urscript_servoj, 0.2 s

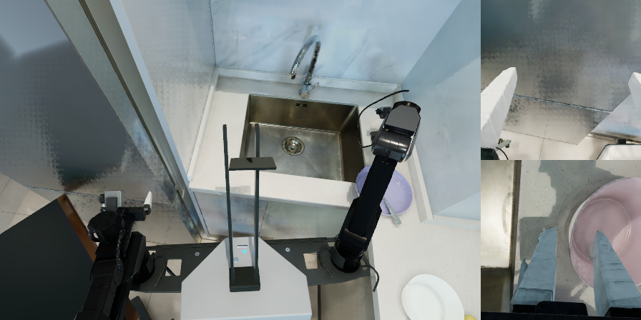R joints -37 101 -66 8 12 -26, 366 -562 51, 39 -27 -88, -9 -96 26, 31. L joints 3 1 -1 -1 -2 1, 145 335 140, 93 3 -36, 1 -100 -5, 101. Camera -176 23 904, 49 -3 -87, -5 -100 1
servoj([-0.6378, 1.7561, -1.1481, 0.1384, 0.2044, -0.4605]) # right
rq_move(177) # right
servoj([0.0597, 0.0215, -0.0112, -0.0241, -0.0311, 0.0216]) # left
rq_move(0) # left

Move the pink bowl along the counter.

servoj([-0.6306, 1.7697, -1.1354, 0.1163, 0.1966, -0.4554]) # right
rq_move(179) # right
